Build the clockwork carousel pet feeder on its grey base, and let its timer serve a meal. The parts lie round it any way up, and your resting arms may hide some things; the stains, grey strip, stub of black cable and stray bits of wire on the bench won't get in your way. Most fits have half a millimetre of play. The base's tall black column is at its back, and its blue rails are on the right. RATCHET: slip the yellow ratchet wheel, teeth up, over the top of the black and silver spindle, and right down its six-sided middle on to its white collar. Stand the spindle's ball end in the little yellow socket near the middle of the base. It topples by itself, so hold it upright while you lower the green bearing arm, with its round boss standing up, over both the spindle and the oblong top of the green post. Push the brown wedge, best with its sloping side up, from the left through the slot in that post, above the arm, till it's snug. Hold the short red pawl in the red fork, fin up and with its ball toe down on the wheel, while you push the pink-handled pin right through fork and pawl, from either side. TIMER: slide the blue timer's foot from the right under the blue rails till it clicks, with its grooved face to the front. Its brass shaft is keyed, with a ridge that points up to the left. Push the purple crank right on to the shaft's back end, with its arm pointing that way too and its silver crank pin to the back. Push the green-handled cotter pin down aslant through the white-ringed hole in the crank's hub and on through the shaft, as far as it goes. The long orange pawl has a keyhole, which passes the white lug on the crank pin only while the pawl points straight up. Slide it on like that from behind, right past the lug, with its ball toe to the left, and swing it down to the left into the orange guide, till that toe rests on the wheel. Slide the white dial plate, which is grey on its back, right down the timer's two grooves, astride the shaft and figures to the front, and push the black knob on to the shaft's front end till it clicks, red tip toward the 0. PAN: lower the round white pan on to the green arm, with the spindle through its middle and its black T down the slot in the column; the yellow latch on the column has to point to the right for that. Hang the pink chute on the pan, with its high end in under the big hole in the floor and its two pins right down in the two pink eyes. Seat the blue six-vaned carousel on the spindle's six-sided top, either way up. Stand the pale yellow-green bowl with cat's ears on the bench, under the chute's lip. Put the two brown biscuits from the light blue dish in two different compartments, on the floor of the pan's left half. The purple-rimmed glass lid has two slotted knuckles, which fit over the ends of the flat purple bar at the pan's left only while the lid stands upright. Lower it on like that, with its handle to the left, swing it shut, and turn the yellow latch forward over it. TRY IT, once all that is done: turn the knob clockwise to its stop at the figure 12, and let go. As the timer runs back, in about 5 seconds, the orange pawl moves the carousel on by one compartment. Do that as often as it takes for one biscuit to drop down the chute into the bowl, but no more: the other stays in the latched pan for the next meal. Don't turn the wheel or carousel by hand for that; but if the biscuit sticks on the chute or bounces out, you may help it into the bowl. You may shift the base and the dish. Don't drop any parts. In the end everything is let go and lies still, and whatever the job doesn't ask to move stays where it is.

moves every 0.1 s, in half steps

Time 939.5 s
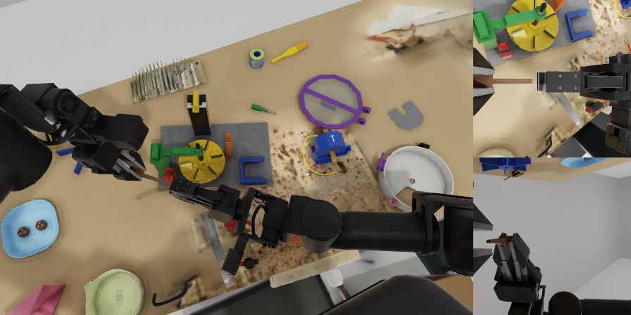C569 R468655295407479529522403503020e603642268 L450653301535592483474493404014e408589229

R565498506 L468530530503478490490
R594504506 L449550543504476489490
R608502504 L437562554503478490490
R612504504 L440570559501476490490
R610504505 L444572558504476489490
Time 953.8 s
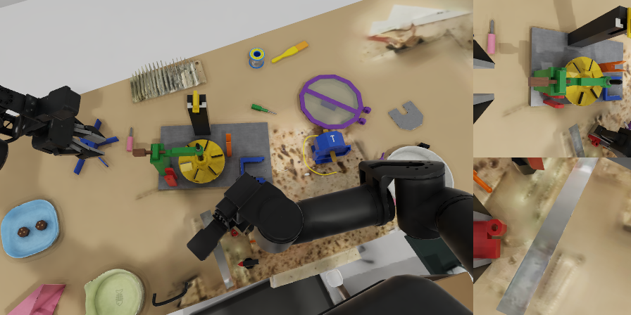C569 R500702284499600496427502568039e581638283 L423665320550586502506499400027e417599240

R499448504
R499436504
R496458505e492474531
R496486505e493482521
R501498504
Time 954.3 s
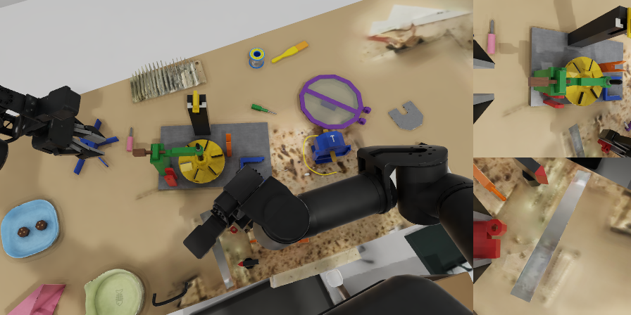C569 R499693284498600496427501568039e580634288 L423665320550586502506499400027e417599240

hold
hold
R504478528512506508490 L511498497497490484500
R506456554522512515490 L522496496492482466500
R513438573529514520490 L551496491488474457500
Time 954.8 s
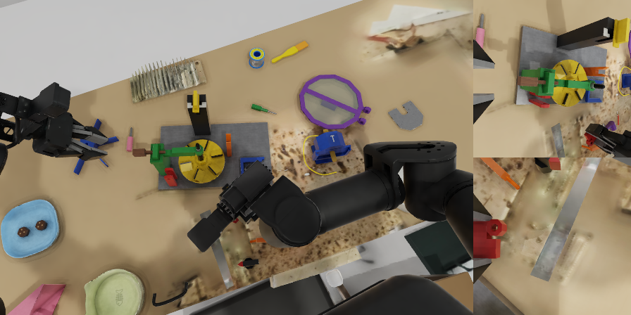C569 R500687292491599508431488571039e584632290 L427664319563577504515493401027e417601238

R516430583535514521490e539466529 L582492492488470452500
R522428584537516522490e543466524 L605488485487476454500
R524428583539516523490 L616488484488476457500
R530428578539516523490 L622486484490478459500
R535428576539514523490 L619486483489480461500
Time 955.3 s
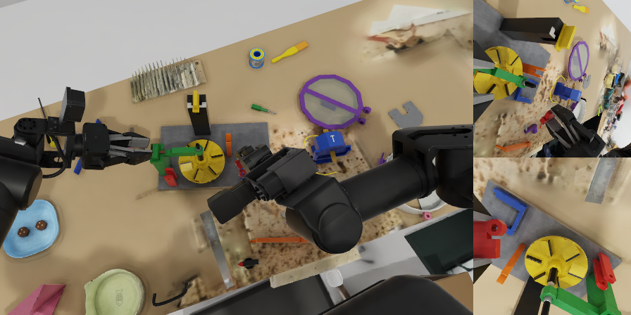C569 R506668314474586545449449569039e595626293 L455660317586547517533474409027e412608227

R539428571541514523490 L620486485491482462500
R545428564542516521490e557512465 L619488487490482463500
R542444547534512517490e551522457 L621488489489480461500
R541460536527510515490 L622486492489480461500e525562472
R524480518514506509490 L620488498488478458500e539574476
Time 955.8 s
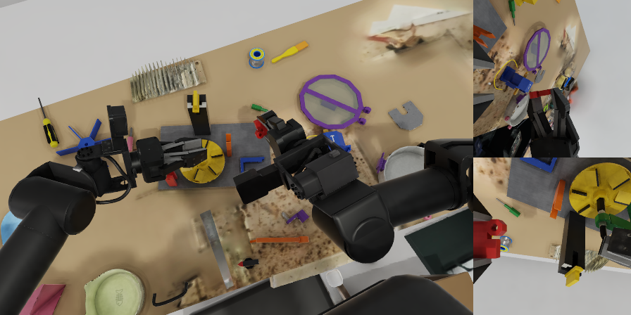C569 R515652328468561572466421552039e607627287 L485657316593518533538454420027e415619220

R508498502e508516480 L620484504488476452500
Re503520478 L596490509490478457500
L576494513490482463500
L537498507494490479500
L513500500498498493500
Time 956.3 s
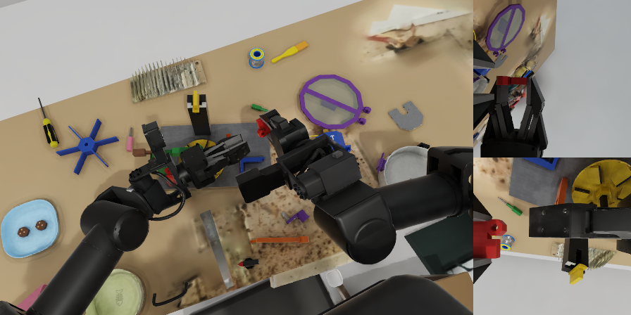C569 R516652329468561573467421552039e608629285 L503655319588494546533438429027e425632217

hold
hold
hold
L513498510502502501500
L528496519
L540492521503502499500
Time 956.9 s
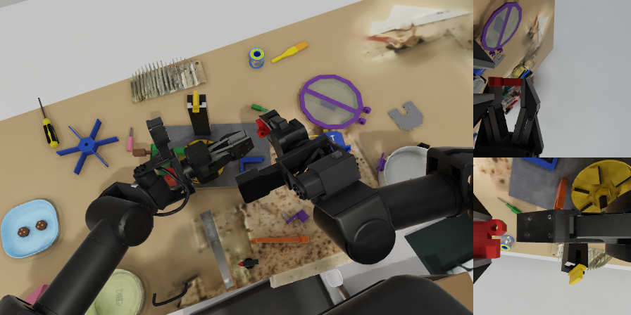C569 R516652329468561573467421552039e608629285 L506654321589493546533438428027e427633220

L542496519
L534498517
L527496513
L512500508
L506500502
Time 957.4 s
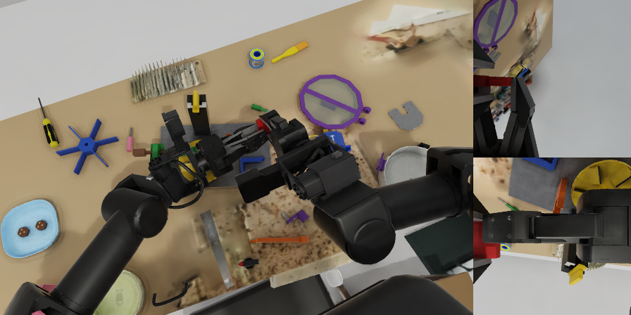C569 R516652329468561573467421552039e608629285 L513653324589493546532438428027e431634224

hold
hold
hold
L503500499501502503473
L503500499501502503473
L500500500500500500484
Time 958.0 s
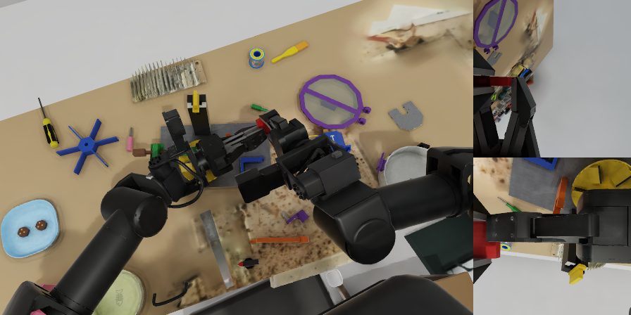C569 R516652329468561573468421552039e608629285 L513653324589493545532439427012e431634224

L500500500500500500489
L500500500500500500489
L500500500500500500489
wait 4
R500500500498500499514
R500500500498500499514
R500498500500500500512
R499496502
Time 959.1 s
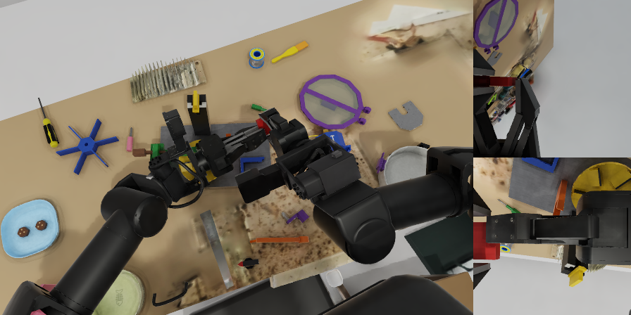C569 R516652328468561572467421552051e608629285 L513654324589493545532439428012e431634224

hold
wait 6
R506488487
R512476474
R518470462
R522466457e514518469
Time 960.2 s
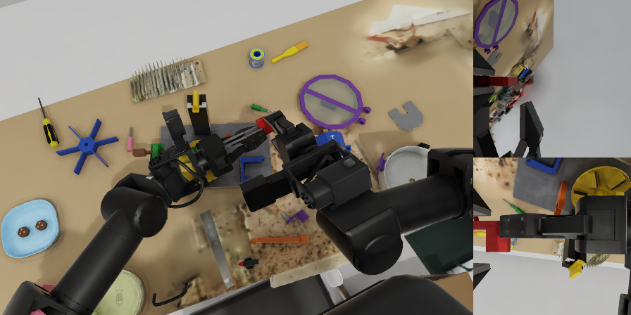C569 R518646323468560573467421551051e608629284 L513654324589493545532439428012e431634224

R513484473e511520470
R505500491
R501502498
R501502498
hold
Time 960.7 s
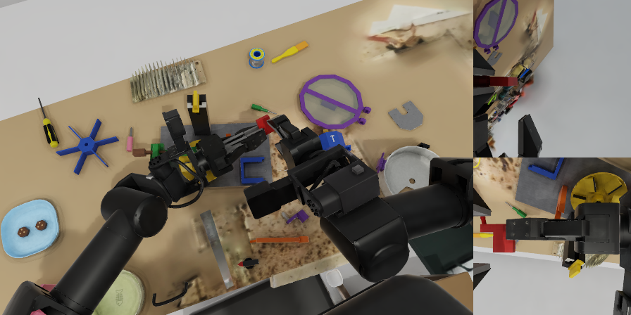C569 R519645321468561573467421552051e610631281 L513654324589493545532439428012e430633223

R492516493484494510474 L470490495512504516490
R482530490468490521474 L440482492525508533490
R464520482459490529483 L405476487535510542490
R441510473454488534500e503526463 L396478478536514547490
R415498465453486538500e471554453 L386488471533514548490
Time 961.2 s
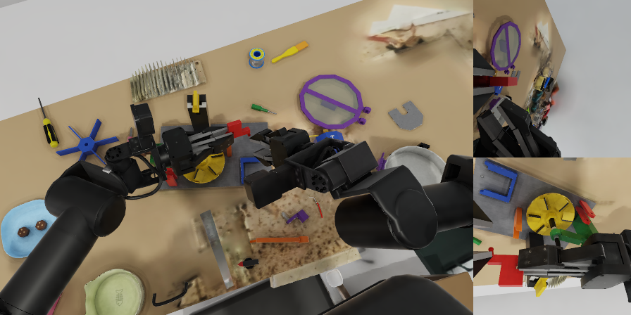C569 R508651314446571544476437574026e610632278 L493650320592513537540472412012e418623220

R404494464453490538500 L383490466531516547490
R394490465454490534500 L382504455526516546490
R390486464452490533500 L383508451524516543490e463466451
R389482467452490533500 L389518445519516539490e472474447
R390484470452488533500 L393522441515514534490
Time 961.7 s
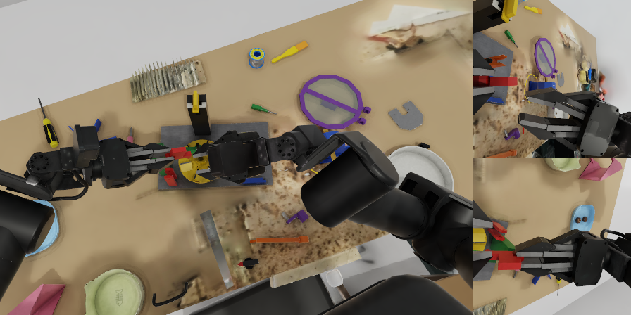C569 R479647303421561505481468593026e591645269 L463651308586541529528508404012e407612209

R412488481459490529500 L408526444509512530490
R434494490465492525500 L419528450507508525490
R467500498479498512500 L459516470504506514490
R492504504493502502500 L487510490
L503506497
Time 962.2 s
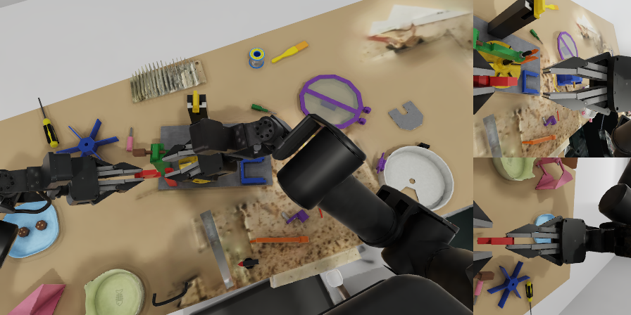C569 R467645301413549491480484597026e579649264 L451655300581552526521516404012e404608203

L503504499
L501504498
L501504498
L501504498
L501504498
L501504498
L503504499
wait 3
R486508498499500504500
R471518497498500506500
R464522495
R461522492e492492518
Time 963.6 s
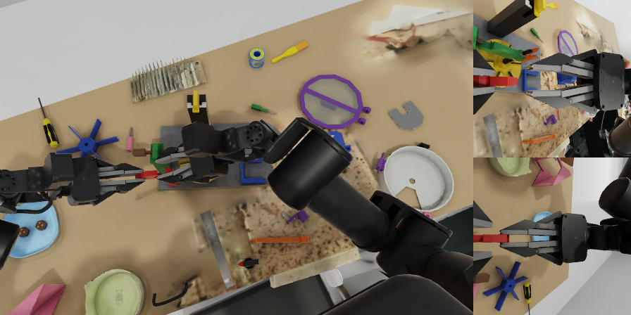C569 R461649301412546491482485597026e577649263 L451655300581552526521516403012e404608203

R464514493e498490527
R477514499
R488506498
R495500496
R498496499
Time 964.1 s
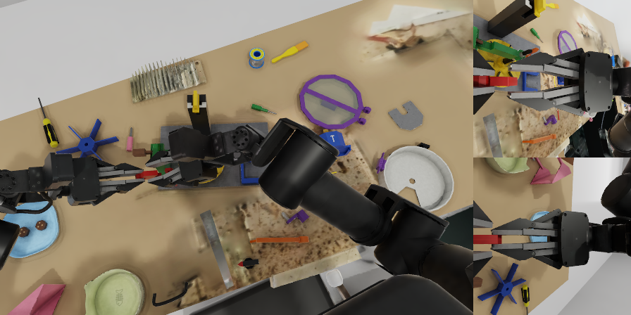C569 R457651300412547490481485597026e576648266 L451655300581552526521516404012e404608203

hold
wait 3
R499498497502498501474
R499500497502498501474
R500502500500500500486
R502502501500500500491
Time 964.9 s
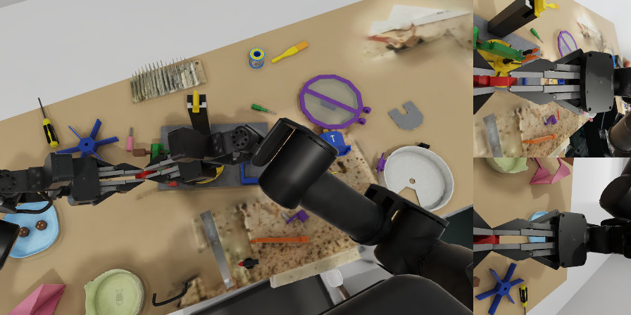C569 R457651300412546490481484597010e575648266 L451655300581552526521516404012e404608203

R502502501500500500491
R500502500500500500491
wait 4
L500498500501500498514
L500498500501500498514
L500500500500500500511
hold
hold
